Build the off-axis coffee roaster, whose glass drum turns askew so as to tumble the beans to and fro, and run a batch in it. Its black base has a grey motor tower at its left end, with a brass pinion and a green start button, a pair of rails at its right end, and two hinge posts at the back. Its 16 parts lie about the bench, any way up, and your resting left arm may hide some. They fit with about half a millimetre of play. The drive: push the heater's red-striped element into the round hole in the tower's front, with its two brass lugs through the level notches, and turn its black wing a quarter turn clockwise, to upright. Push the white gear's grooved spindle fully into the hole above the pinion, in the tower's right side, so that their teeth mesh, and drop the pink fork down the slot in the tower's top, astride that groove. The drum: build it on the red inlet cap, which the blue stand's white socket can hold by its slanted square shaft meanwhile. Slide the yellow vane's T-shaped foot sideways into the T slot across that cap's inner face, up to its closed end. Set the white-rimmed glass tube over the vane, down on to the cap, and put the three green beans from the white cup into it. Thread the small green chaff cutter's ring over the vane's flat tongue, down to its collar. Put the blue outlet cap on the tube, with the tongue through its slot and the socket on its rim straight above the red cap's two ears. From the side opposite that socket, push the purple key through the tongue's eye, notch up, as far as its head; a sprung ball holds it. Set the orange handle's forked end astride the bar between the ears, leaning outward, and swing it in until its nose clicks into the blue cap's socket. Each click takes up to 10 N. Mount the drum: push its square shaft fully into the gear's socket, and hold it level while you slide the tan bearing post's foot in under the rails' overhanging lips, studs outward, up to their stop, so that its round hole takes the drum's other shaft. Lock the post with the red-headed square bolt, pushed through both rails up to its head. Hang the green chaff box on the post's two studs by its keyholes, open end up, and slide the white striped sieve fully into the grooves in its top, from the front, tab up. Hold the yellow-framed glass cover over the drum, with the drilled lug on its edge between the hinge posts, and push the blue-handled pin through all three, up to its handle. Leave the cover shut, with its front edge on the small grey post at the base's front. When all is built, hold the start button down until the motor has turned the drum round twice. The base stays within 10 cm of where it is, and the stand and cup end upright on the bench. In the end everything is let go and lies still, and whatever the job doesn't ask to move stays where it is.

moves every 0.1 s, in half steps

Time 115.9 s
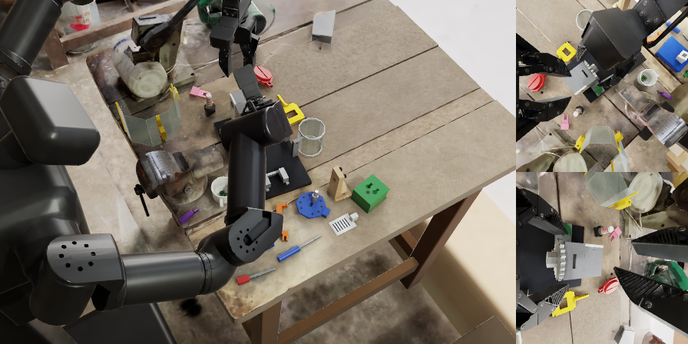C557 R494786480485576563591486538090e485733358 L486757489497599489404501528038e406683489

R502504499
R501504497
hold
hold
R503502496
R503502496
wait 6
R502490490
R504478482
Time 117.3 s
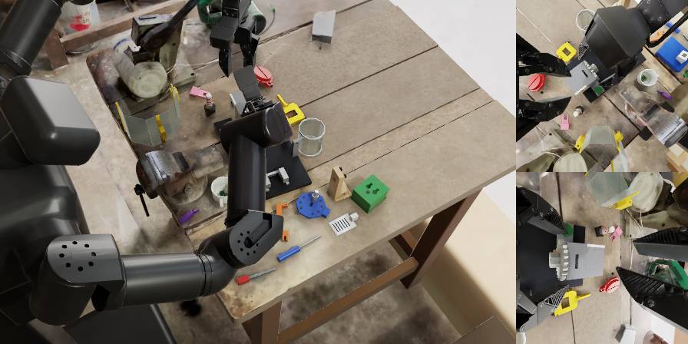C557 R494785478485576563592487538091e486734356 L486757489497599489404501528038e405683489

R515468468
R526462458499500498500
R548482458499504494500 L495510507501490502508
R557502462500506491500 L488518513504478503508
R555514463497506490500 L487518513503476501506
